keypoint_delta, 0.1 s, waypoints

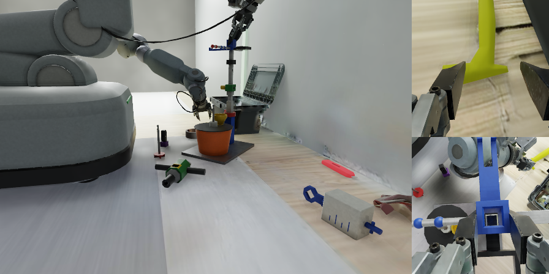R 98 -85 1026, -42 86 28, 55 0 83, 28. L -6 269 1293, 14 71 69, 99 -16 -3, 51. Camera 331, 0 27 96, 100 0 0

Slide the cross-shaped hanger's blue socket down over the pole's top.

R500502500516500525485500478 L499501500507498499498499501
